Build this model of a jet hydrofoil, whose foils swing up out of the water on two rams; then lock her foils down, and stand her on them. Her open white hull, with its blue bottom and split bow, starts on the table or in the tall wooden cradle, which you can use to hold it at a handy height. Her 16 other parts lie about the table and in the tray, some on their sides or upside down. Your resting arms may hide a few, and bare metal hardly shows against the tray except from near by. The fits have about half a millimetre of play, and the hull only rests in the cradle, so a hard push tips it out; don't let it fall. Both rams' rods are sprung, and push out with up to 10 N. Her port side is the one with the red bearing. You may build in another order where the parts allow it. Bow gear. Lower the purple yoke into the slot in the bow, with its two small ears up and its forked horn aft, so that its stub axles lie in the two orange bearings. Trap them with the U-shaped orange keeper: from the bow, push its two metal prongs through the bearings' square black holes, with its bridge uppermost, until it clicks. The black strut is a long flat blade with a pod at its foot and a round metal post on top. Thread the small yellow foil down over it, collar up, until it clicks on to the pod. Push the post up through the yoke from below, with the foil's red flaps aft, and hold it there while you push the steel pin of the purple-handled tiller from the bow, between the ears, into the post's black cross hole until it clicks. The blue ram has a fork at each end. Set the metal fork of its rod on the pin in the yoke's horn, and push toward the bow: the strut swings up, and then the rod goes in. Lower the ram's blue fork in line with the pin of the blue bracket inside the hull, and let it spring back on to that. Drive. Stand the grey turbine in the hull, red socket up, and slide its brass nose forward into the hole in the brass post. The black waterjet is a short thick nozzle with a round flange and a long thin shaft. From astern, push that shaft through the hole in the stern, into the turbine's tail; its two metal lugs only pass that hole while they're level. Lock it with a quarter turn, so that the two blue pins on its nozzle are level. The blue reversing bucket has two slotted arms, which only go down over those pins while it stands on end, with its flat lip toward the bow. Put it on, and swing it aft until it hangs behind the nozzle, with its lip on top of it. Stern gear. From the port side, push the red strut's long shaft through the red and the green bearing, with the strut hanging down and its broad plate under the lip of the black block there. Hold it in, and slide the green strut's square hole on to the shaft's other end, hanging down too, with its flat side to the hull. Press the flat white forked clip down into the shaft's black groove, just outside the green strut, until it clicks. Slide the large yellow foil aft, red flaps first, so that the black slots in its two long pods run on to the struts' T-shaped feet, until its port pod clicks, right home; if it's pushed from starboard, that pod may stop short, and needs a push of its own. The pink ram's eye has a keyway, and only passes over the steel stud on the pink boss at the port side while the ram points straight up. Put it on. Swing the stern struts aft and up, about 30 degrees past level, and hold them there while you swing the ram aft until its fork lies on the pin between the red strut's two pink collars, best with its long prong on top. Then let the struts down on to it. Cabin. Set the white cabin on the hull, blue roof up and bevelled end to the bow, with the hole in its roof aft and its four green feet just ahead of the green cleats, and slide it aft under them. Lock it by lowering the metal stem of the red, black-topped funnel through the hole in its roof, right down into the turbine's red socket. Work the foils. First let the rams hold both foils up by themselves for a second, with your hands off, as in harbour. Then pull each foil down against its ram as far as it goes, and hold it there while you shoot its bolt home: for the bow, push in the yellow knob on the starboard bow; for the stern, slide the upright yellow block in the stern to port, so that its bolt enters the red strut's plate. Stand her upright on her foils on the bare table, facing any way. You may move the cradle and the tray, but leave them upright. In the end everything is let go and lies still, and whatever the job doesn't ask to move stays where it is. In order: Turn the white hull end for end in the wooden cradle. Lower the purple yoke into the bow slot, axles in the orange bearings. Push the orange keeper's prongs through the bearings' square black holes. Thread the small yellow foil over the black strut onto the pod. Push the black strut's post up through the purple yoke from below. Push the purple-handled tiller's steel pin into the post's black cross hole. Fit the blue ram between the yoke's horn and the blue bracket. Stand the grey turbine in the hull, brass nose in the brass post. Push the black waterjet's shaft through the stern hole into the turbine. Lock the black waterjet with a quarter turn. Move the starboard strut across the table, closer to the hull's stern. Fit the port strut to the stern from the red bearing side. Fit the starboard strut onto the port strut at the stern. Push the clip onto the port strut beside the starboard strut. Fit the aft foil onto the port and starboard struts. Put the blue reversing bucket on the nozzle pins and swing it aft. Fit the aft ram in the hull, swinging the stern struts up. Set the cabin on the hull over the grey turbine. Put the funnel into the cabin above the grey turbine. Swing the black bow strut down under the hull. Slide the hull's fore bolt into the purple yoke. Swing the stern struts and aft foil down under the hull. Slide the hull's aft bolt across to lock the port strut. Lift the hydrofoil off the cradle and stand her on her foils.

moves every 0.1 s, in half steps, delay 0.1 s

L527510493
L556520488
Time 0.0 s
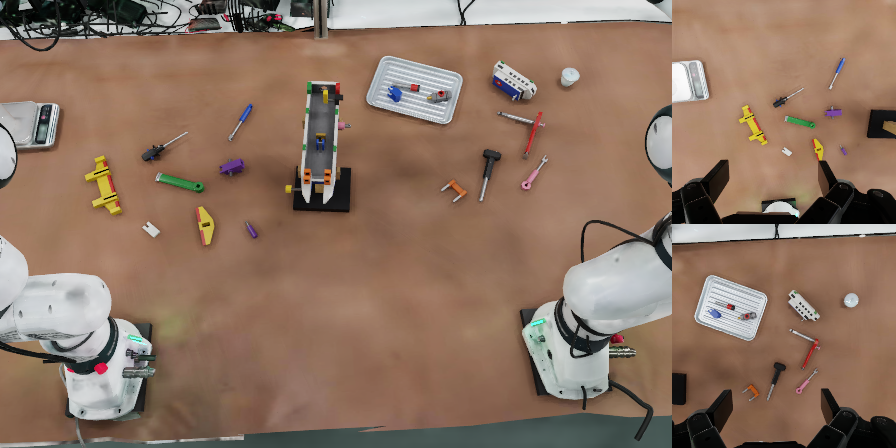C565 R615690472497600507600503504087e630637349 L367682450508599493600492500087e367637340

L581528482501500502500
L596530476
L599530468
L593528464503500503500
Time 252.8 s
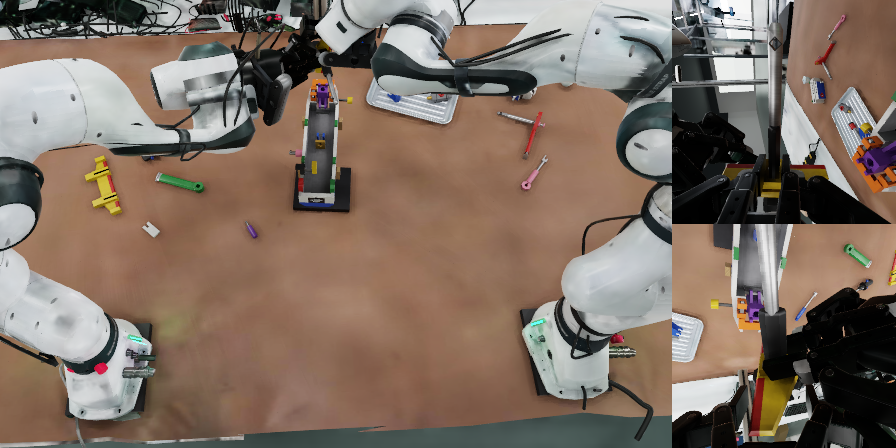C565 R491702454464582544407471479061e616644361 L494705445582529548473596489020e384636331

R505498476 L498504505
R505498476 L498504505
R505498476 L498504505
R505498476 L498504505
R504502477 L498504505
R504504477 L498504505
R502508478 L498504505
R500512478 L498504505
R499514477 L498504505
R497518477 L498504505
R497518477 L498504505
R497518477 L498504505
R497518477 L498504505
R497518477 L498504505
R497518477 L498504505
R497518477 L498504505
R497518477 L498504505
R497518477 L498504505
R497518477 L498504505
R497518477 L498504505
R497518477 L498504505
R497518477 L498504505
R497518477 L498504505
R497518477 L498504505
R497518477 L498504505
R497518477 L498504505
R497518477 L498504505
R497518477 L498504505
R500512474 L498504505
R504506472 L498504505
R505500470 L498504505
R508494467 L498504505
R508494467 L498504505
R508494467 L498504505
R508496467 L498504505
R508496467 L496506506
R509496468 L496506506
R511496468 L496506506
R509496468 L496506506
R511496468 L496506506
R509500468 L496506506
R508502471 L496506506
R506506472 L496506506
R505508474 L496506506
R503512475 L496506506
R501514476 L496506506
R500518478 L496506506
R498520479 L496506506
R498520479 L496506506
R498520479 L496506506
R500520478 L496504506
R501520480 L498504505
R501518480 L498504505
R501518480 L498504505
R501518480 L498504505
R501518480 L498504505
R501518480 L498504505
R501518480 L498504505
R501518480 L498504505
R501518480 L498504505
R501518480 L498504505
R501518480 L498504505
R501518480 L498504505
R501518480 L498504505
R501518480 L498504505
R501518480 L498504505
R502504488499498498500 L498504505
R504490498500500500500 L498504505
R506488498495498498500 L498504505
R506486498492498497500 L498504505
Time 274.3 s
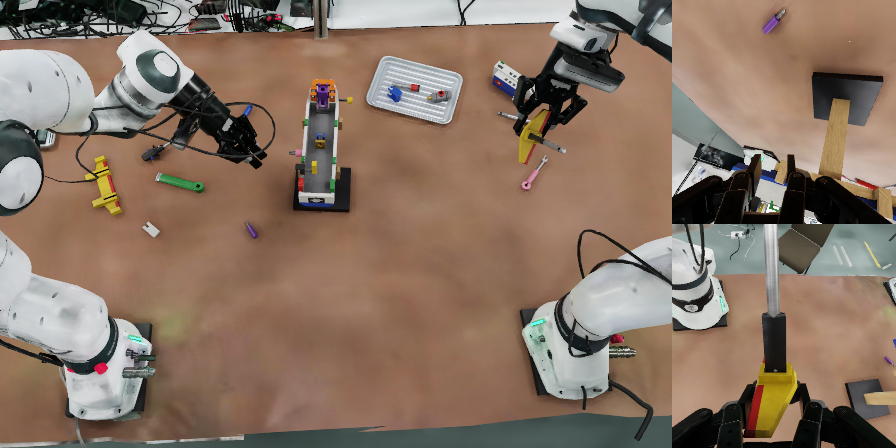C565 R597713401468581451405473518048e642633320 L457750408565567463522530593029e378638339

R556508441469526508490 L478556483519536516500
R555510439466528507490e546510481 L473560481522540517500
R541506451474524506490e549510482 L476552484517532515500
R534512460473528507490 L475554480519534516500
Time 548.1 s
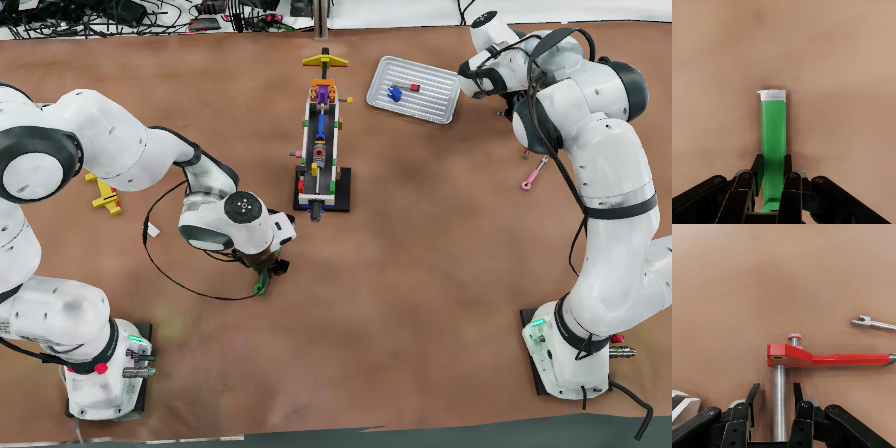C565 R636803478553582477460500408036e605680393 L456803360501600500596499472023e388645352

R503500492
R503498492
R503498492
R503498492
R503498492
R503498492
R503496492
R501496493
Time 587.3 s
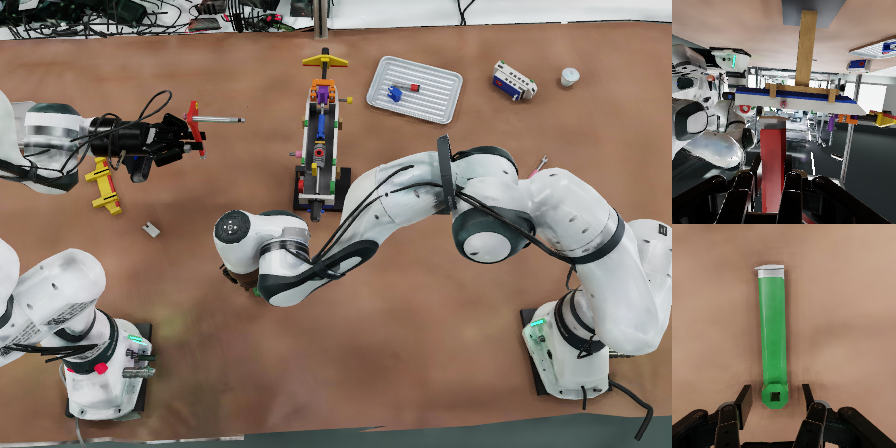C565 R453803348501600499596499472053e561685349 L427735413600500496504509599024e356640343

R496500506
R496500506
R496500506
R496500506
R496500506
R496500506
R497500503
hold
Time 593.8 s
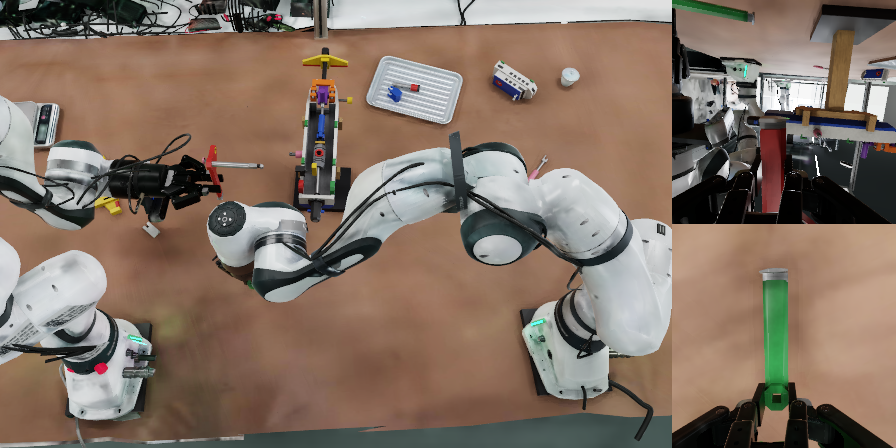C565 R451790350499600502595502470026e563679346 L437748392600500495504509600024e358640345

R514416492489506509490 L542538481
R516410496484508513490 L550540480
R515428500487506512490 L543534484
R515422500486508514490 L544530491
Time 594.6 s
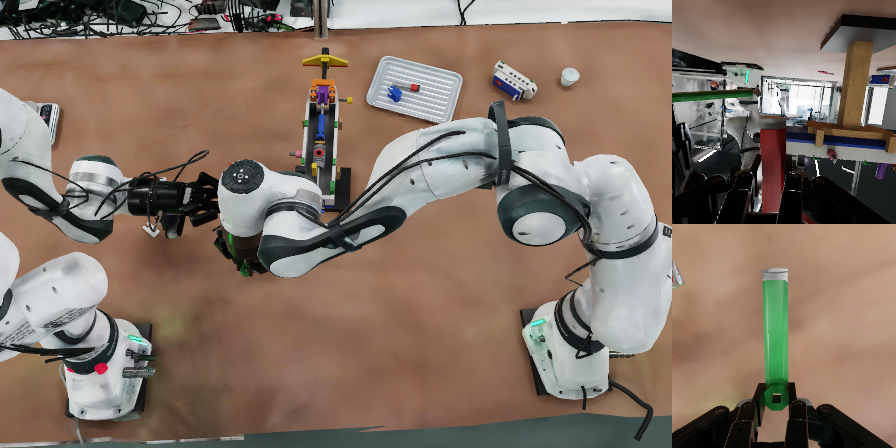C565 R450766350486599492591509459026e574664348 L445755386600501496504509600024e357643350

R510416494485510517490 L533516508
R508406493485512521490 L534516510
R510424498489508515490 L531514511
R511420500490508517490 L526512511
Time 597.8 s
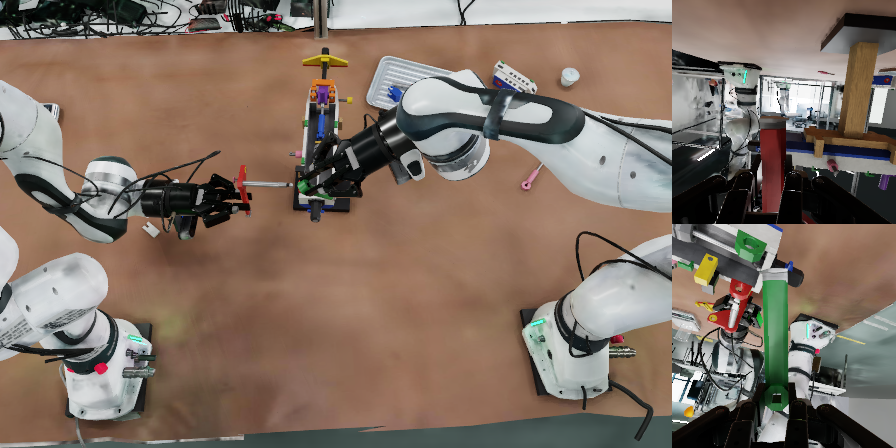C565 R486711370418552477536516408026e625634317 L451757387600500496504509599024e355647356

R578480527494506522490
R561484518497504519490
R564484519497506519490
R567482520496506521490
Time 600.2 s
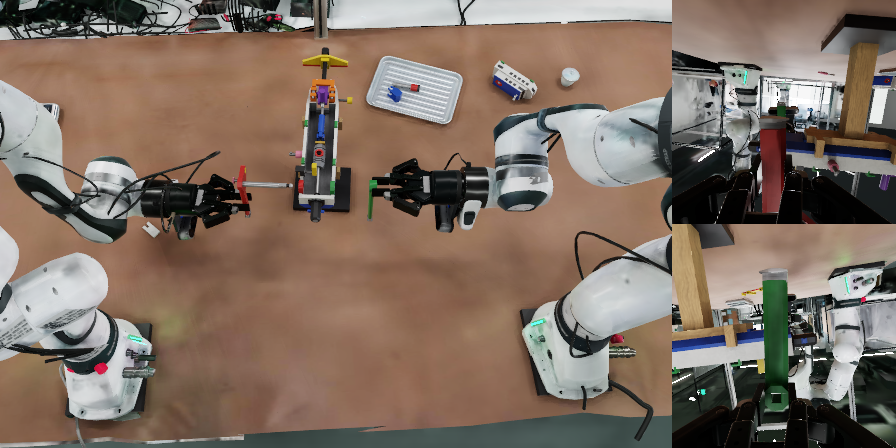C565 R519738385400504503497489401026e624634332 L451757387600500496504509599024e356646355

R487516505504502509490
R487510505504500509490
R488506503505498507490
R489500505507498506490
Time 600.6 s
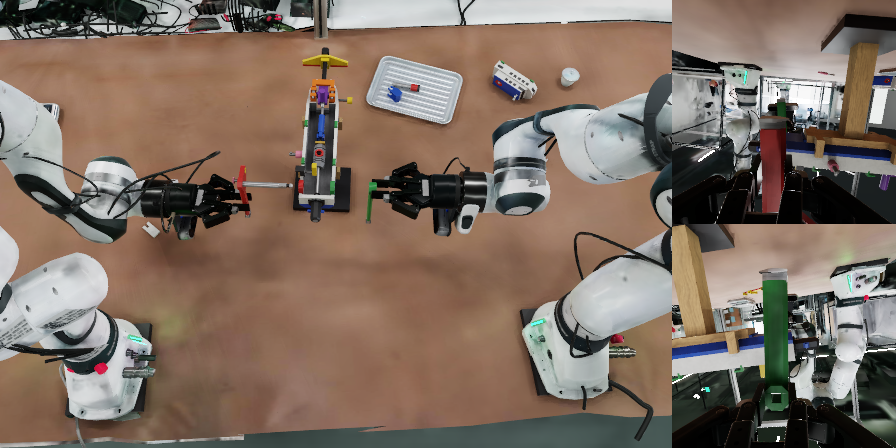C565 R519740386400502505495488401026e622634336 L451757387600500496504509599024e356646355

R487496505507498506490
R487492505507498506490
R486492503507498506490
R487492505507498506490
R486492503507498506490
R486494503507498506490
R486494503507498506490
R486494503507498506490
R486494503507498506490
R486494503507498506490
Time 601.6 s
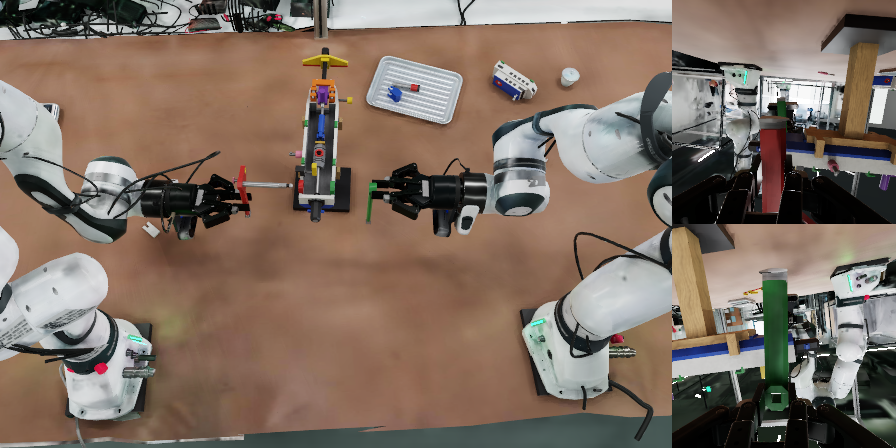C565 R519740386400502505495488401026e622635337 L451757387600500496504509599024e356646355

R489496505506498504490
R489500505
R491502504
R492500501
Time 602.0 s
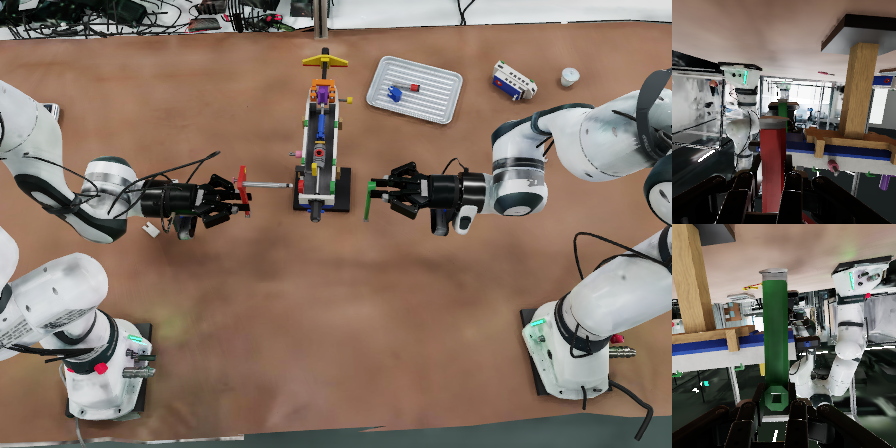C565 R518740386400500505495490401026e621635338 L451757387600500496504509599024e356646355

R494500500
R496498500
R496498500
R496498500
R495498498
R495498498
R495498498
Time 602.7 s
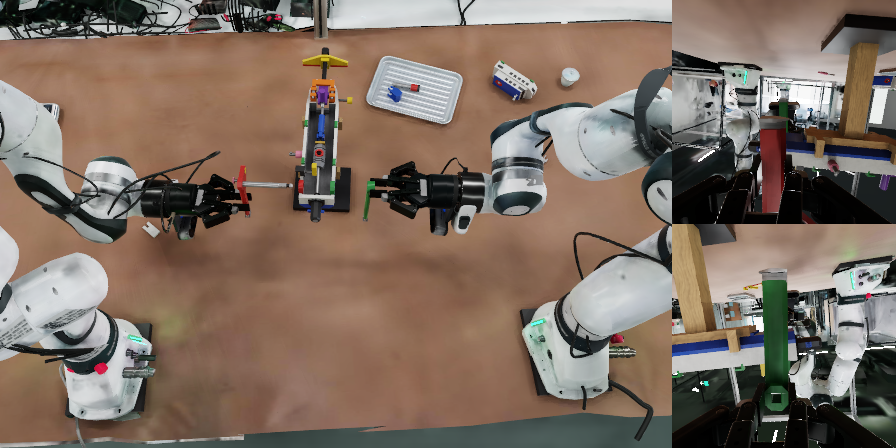C565 R518740386400500505495490401026e621635339 L451757387600500496504509599024e356646355

hold
hold
hold
hold
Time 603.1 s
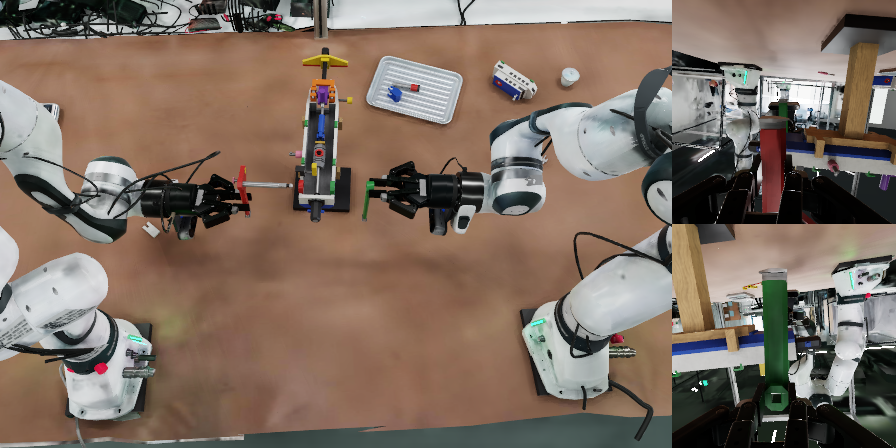C565 R517740386400499504496490401026e621635338 L451757387600500496504509599024e356646355

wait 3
L502500499
L506500500497498499490
L509500501
L513500499
L513500501
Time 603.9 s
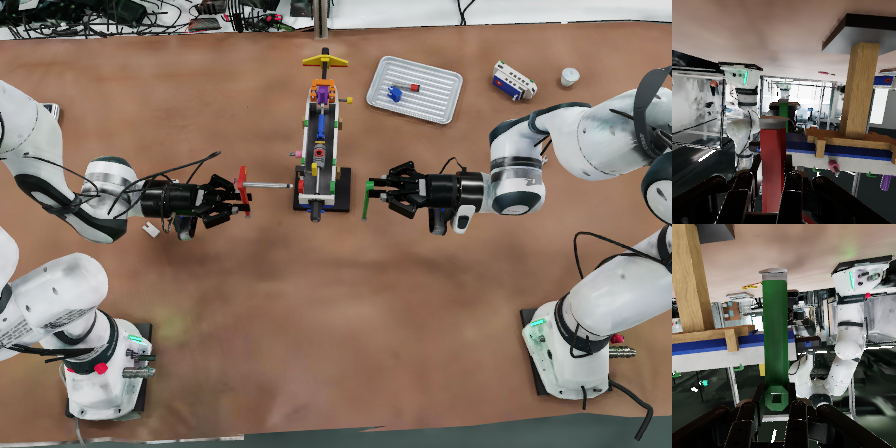C565 R517740386400499504496490401026e621635339 L451757386600500496504509599024e356646355

L514502503
L512502504
L510504504
L509504505
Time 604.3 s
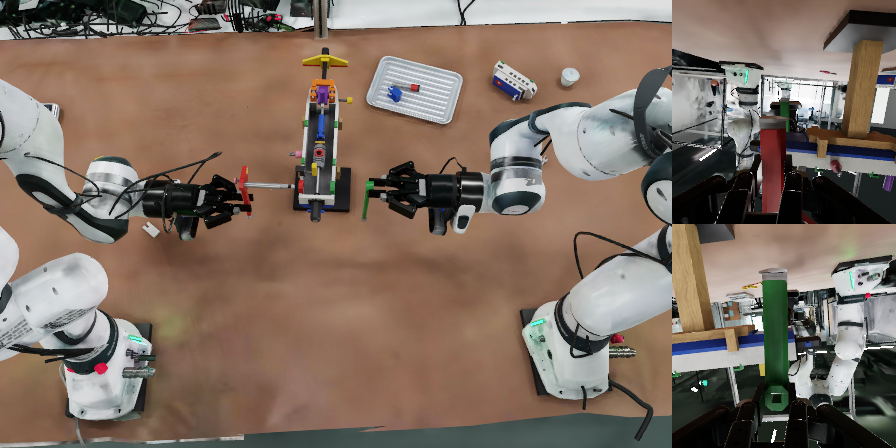C565 R517740386400499504496490401026e621635339 L452757386600499495505509599024e356646355

L509504505
L507504506
L507504506
L507504506
L507504506
L509506505
L509506505
L508508503
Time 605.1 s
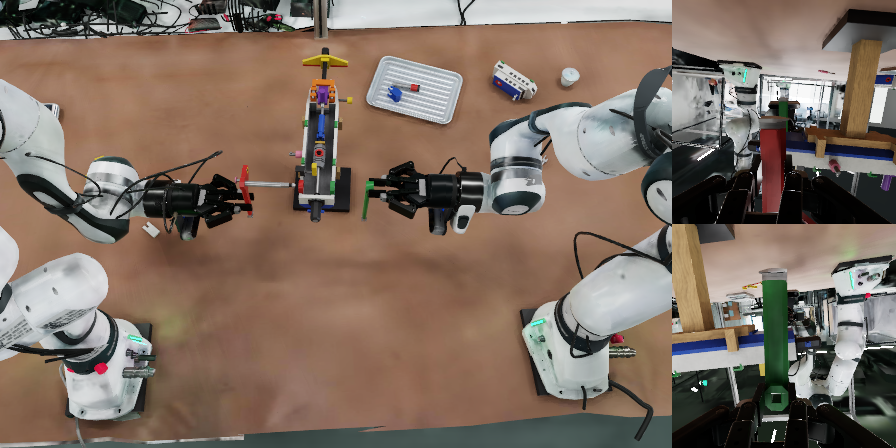C565 R517740386400499504496490401026e621635339 L453757387600499496504510599024e356646355

L506508504
L504508505
L504508505
L504508505
L504508505
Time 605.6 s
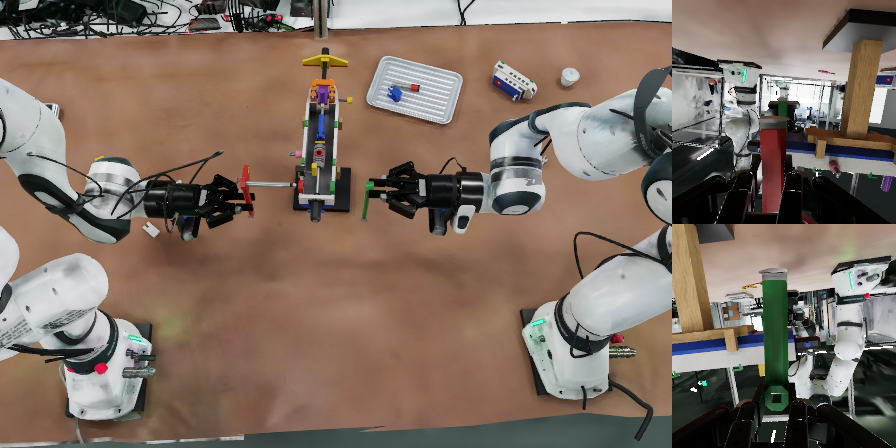C565 R517740386400499504496490401026e621635339 L453757387600499497503510599024e356646356

L503506503
L503502503
L502500506
L502500506
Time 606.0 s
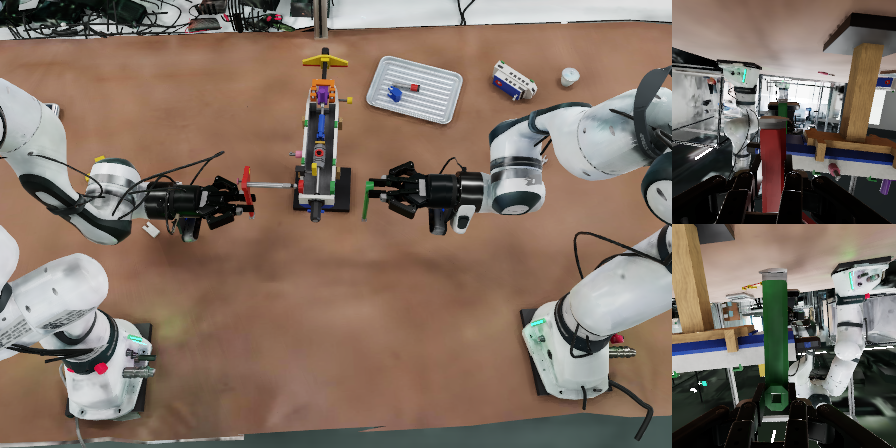C565 R517740386400500504496490401026e621635339 L453758386600499497503511599024e356647356

L502500506
L504500505
L507500506
L509500505
L509500505
L509500505
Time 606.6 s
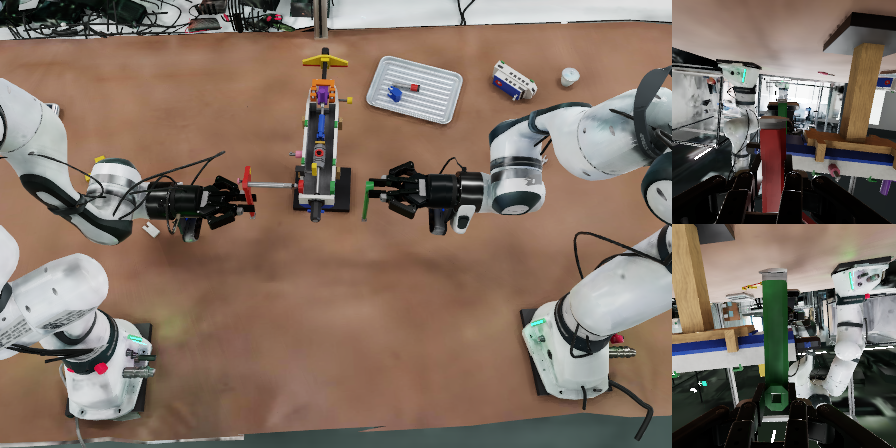C565 R517740386400500504496490401026e621635339 L454758386600499497503511599024e356647357

L509500505
L509500507
L509500507
L511500506
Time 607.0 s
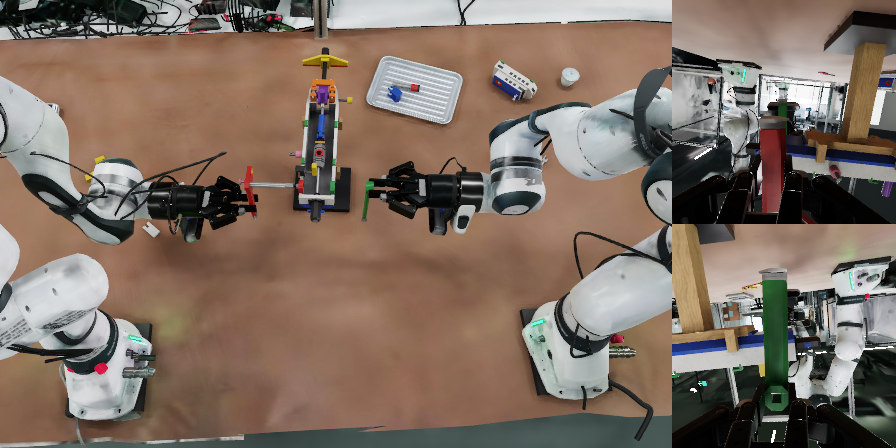C565 R517740386400500504496490401026e621635339 L455758386600500497503512599024e356647357

L510500504
L510500504
L509502505
L507502506
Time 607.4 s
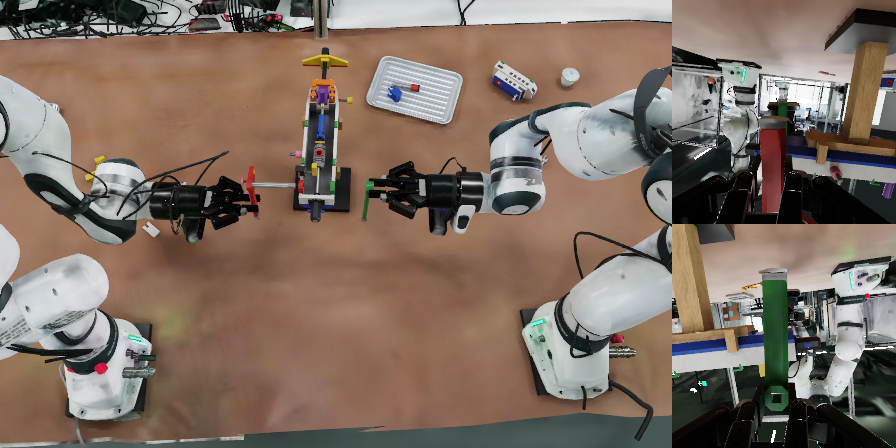C565 R517740386400500504496490401026e621635339 L456758386600499497503512599024e357647357

L505502507
L503500507
L503500507
L502502506
L502502504
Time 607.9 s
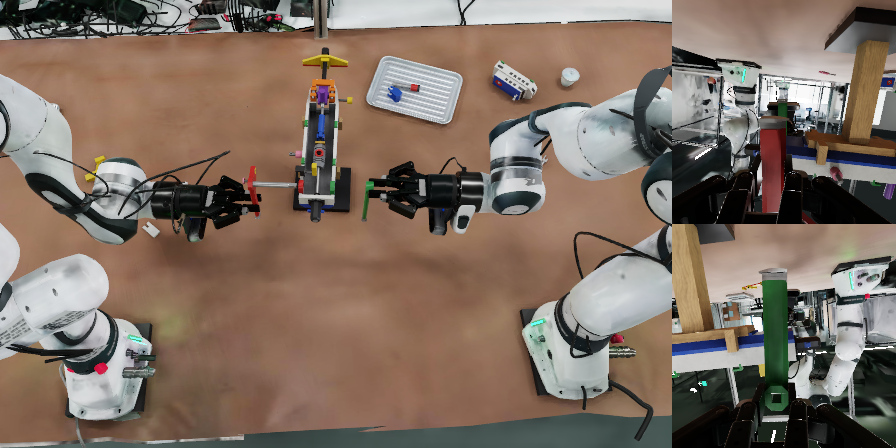C565 R517740386400500504496490401026e621635339 L457758386600499497503511599024e357647357

L502502504
L502502504
L502502504
L502502504
L506502504
L510502503
L514502503
L518502501
L518500501
L518500501
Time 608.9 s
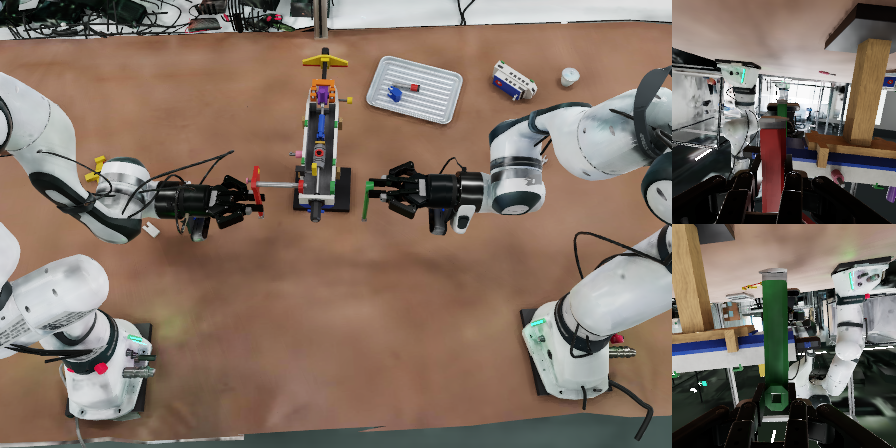C565 R517740386400500504496490401026e621635339 L459758387600500497503511599024e357648358

L514500503
L510500503
L508500503
L507500501
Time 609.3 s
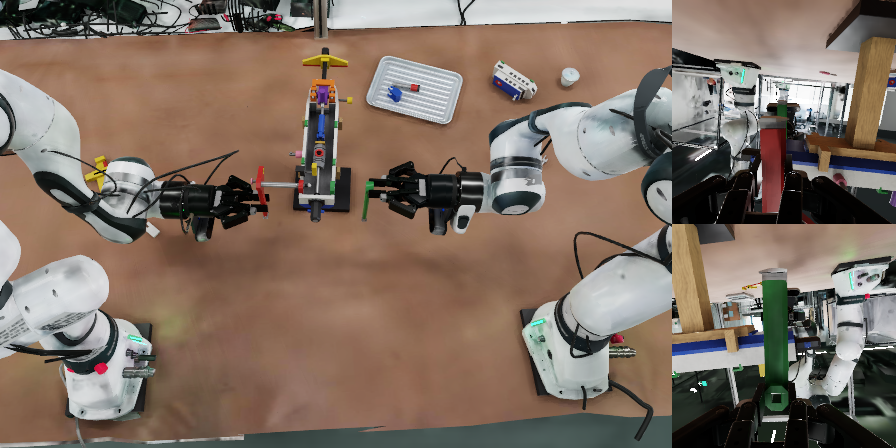C565 R517740386400500504496490401026e621635339 L461758386600500497503511599024e358648359

L508500503
L508500503
L508500503
L508500503
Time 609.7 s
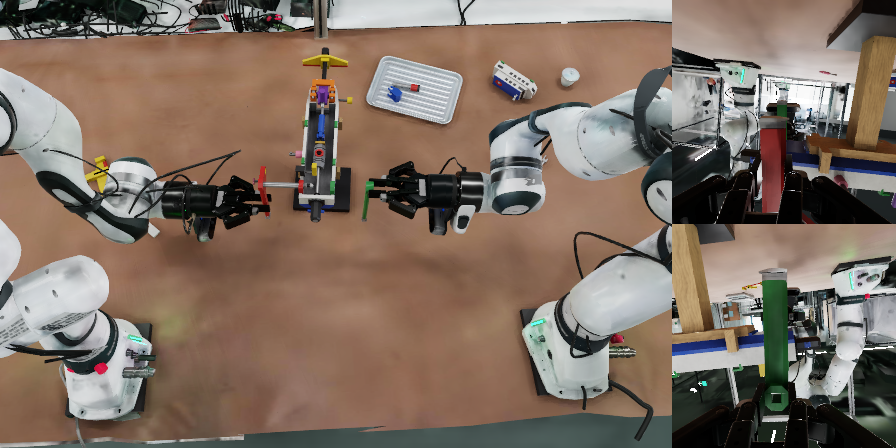C565 R517740386400500504496490401026e621635339 L463758386600500497503511599024e358648359

L514500503
L520500502
L525498503
L525498503
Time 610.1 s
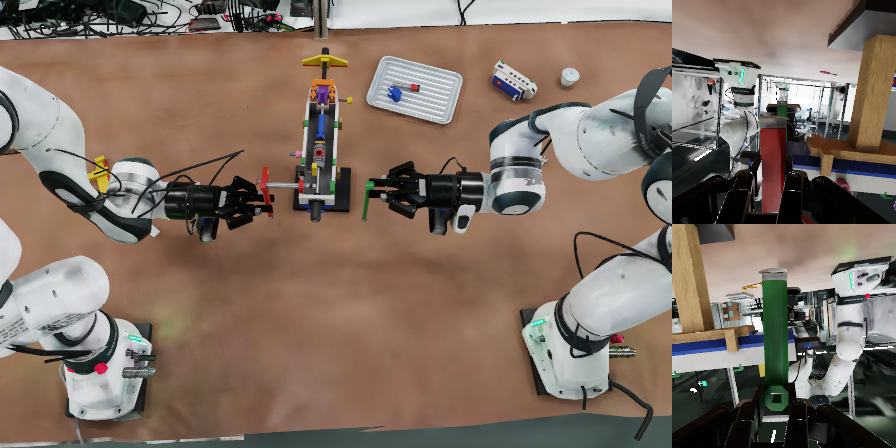C565 R517740386400500504496490401026e621635339 L465758386600500497503511599024e359649360

L520498502
L519498503
L517498504
L517500504
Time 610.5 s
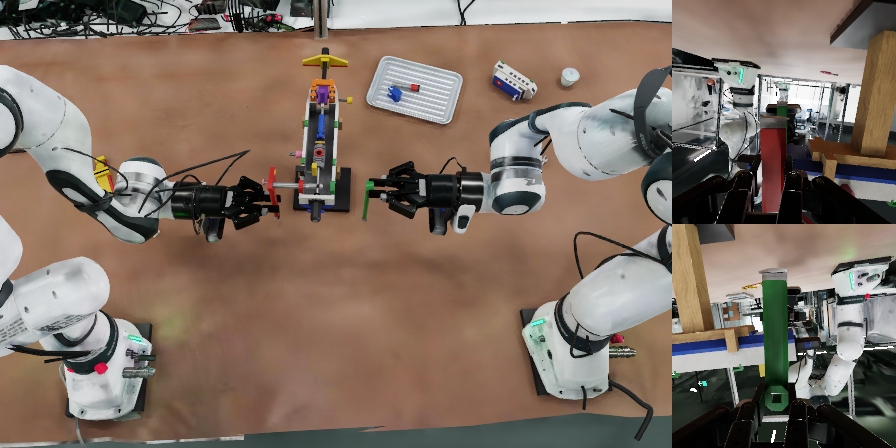C565 R517740386400500504496490401026e621635339 L468758386600500497503511599024e360649361

L512500504
L506500504
L502500504
L500500504
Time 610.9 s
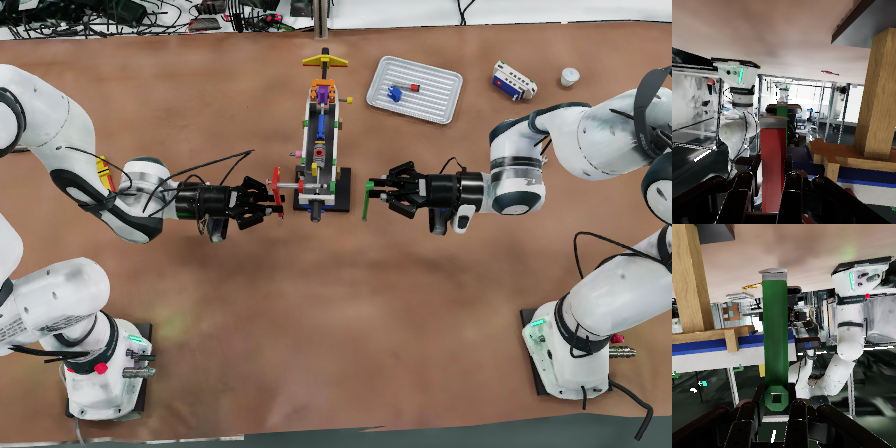C565 R517740386400500504496490401026e621635339 L470758386600500497503511599024e360650361

L499500503
L497498503
L497498503
L497498503
L497498503
L499498503501498502490
L499498503502498504490
hold
L496498502502500506490
L494498502502500506490
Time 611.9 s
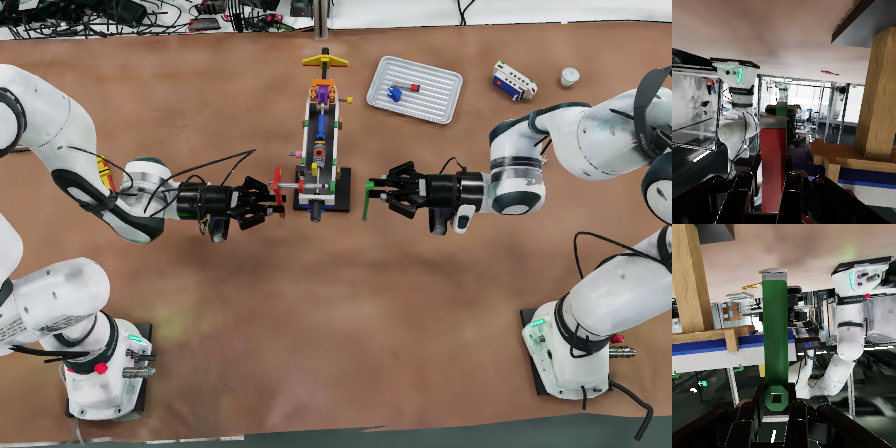C565 R517740386400500504496490401026e621635339 L471758386600500497503511599024e361650361

L492496501503500507490
L492496501501500508490
L492496501501500508490
L490496502501500508490
L489498500500498506490
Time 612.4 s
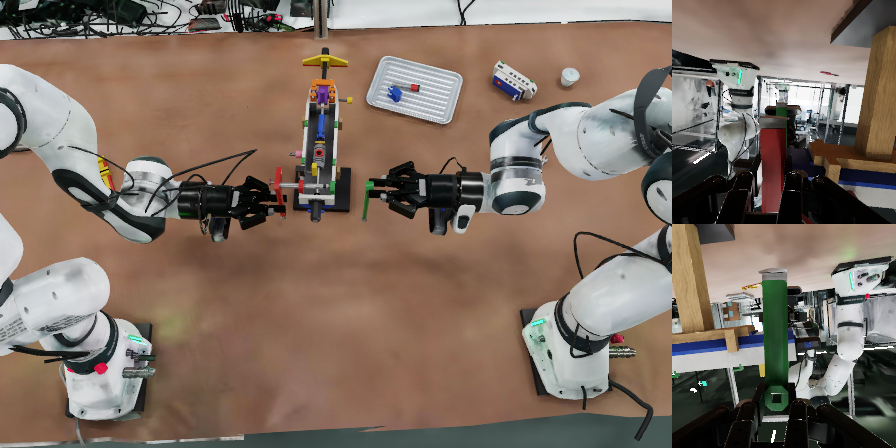C565 R517740386400500504496490401026e621635339 L471758386600501497503510599024e361649361

L489498500
L489498500
L487498501
L487498501
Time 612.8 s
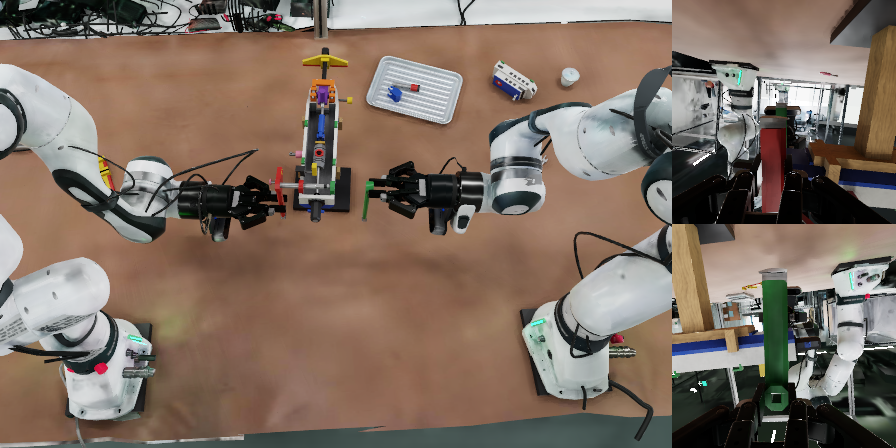C565 R517740386400500504496490401026e621635339 L472758386600501497503510599024e361649361

L487498501
L487498501
L489498500
L493498499
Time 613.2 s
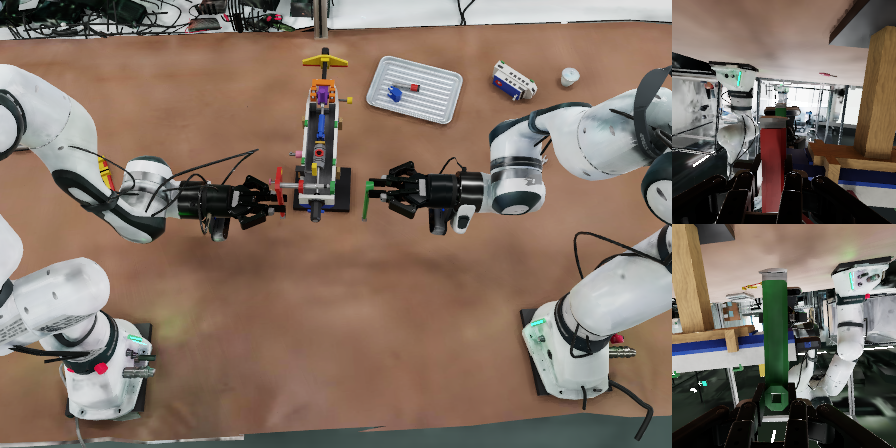C565 R517740386400500504496490401026e621635339 L471758386600502497502509600024e362648360

L496498500
L499498498
L502498499
L504498498
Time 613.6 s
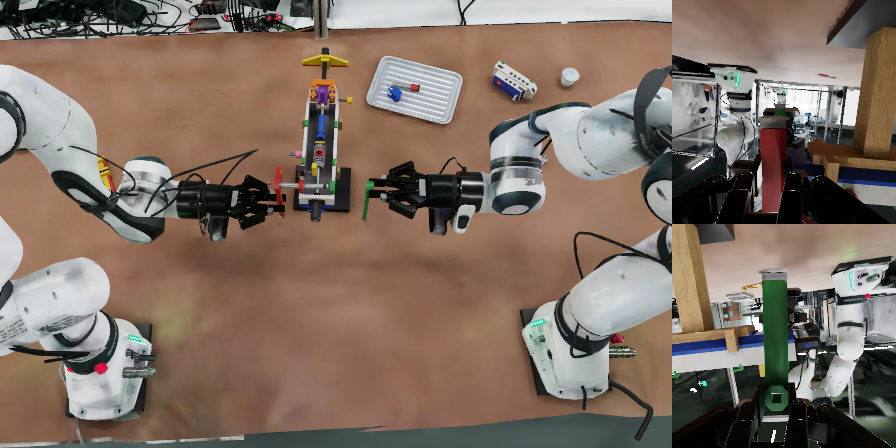C565 R517740386400500504496490401026e621635339 L471758386600503498502509600024e362647358

L506498500
L508498499
L508498499
L510498498
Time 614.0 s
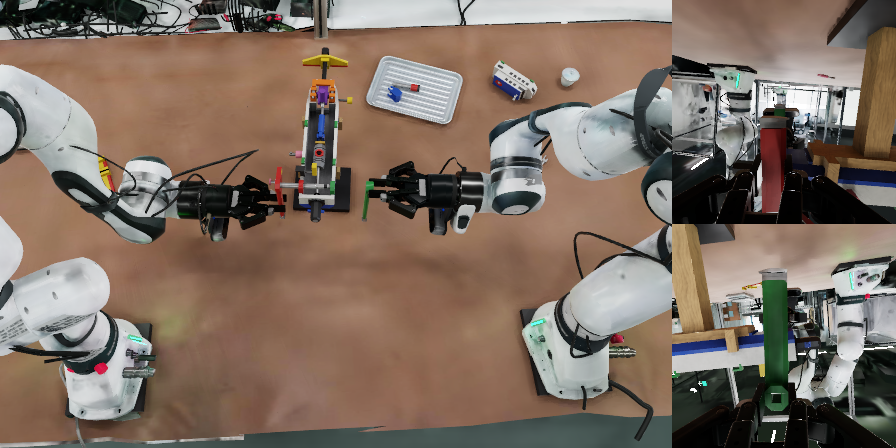C565 R517740386400500504496490401026e621635339 L471758386600503498502509600024e363647358

L511498500
L511498500
L513498499
L513498499
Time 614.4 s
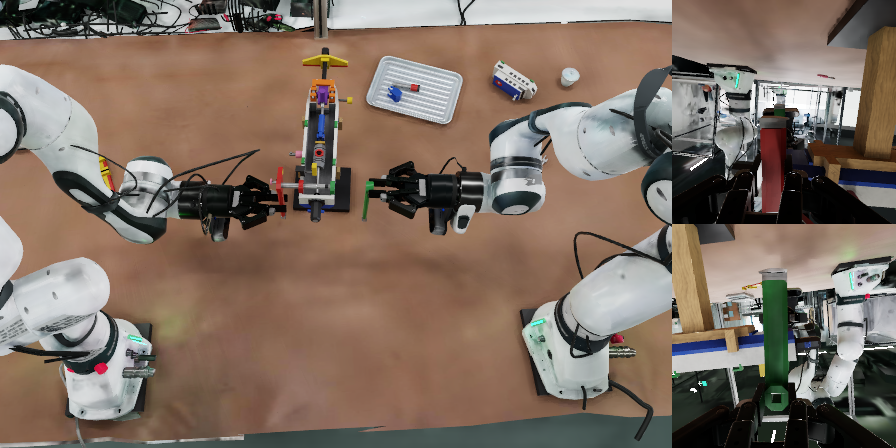C565 R517740386400500504496490401026e621635339 L472758386600504498501509600024e363647358

L513498499
L511498500
L511498500
L509498501
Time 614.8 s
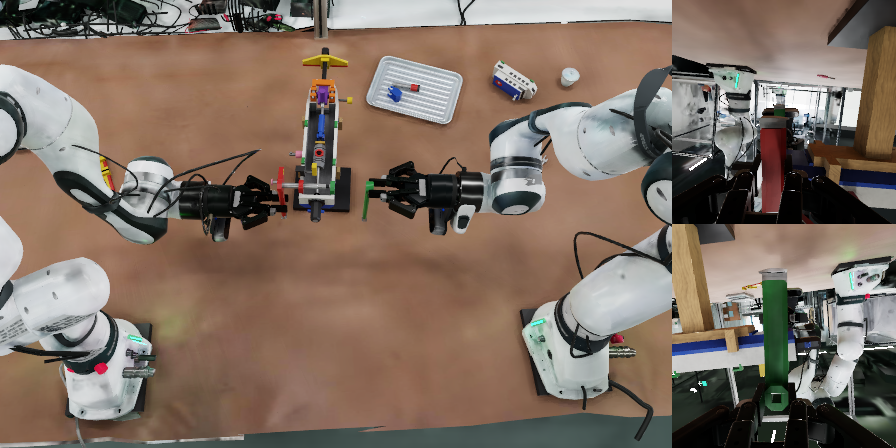C565 R517740386400500504496490401026e621635339 L472757386600504499501509600024e363647358

L509498501
L509498501
L509498501
L509498501
L506498500
L506500500
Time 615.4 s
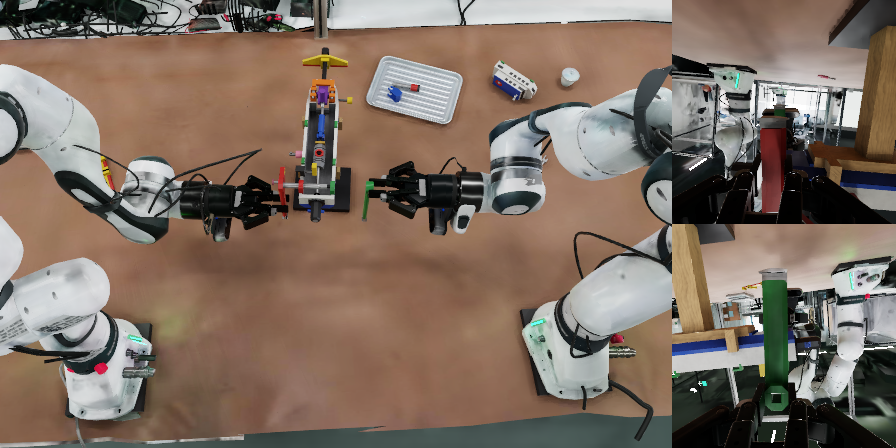C565 R517740386400500504496490401026e621635339 L473757386600504498501510600024e363647358

L506500500
L506500500
L506500500
L506500500
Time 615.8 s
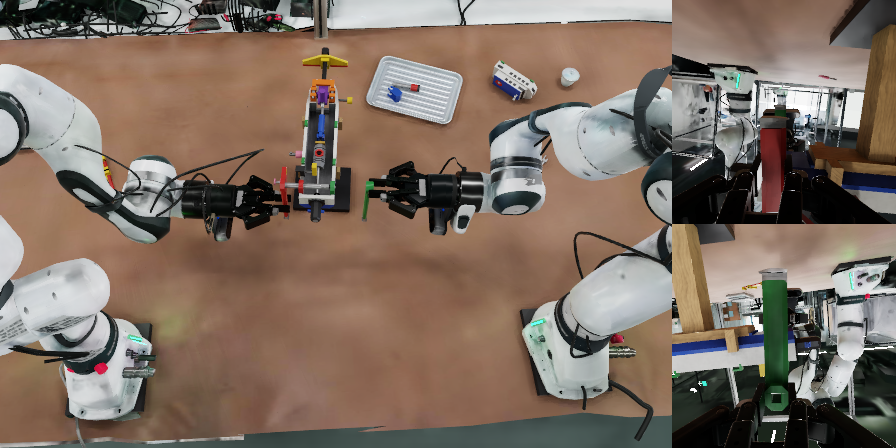C565 R517740386400500504496490401026e621635339 L474757386600504498502510599024e364647358

L504500500
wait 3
L508500499
L515500500
L520500501
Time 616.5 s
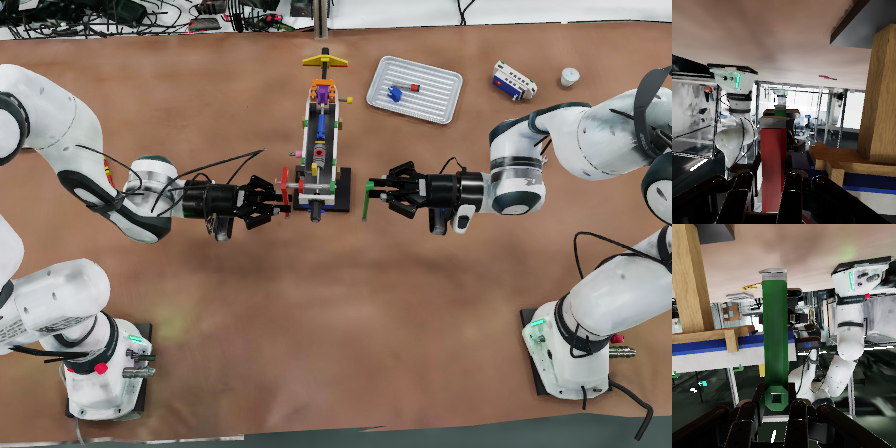C565 R517740386400500504496490401026e621635339 L475757386600504498502510599024e364647359

L523500499
L524500501
L524500501
L518500501
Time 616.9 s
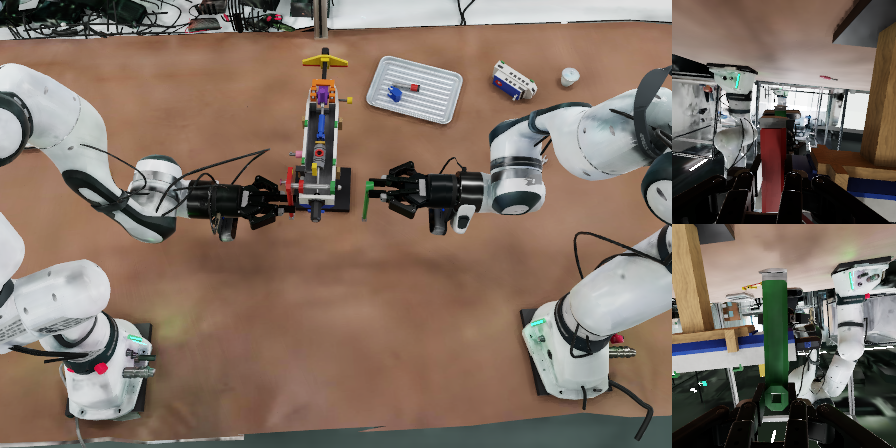C565 R517740386400500504496490401026e621635339 L477757386600505497502510599024e365648359

L515500500
L513500501
L512500502
L513500501
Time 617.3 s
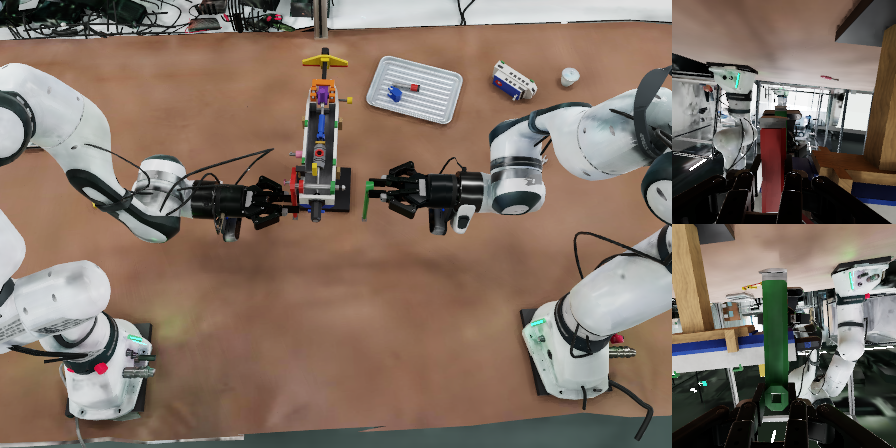C565 R517740386400500504496490401026e621635339 L479757385600505497502511599024e366648360

L513500501
L514500503
L512500504
L510500503
